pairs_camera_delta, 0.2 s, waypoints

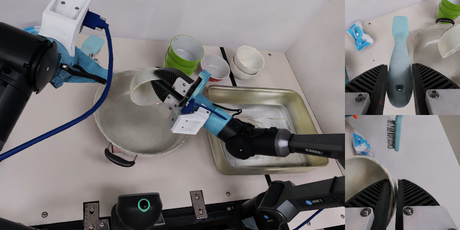R -33 -90 680, -78 -60 17, 41 -69 -59, 9. L -183 -97 538, -9 -17 98, 93 33 14, 30. Camera 734, 30 -51 -80

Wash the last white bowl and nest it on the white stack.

R: position x=+5 y=+7 z=-9 rotation rx=+3.9 ry=-0.3 rz=+0.9 grip=-9 | L: position x=+0 y=-7 z=-1 rotation rx=+0.8 ry=-0.1 rz=-0.4 grip=-30
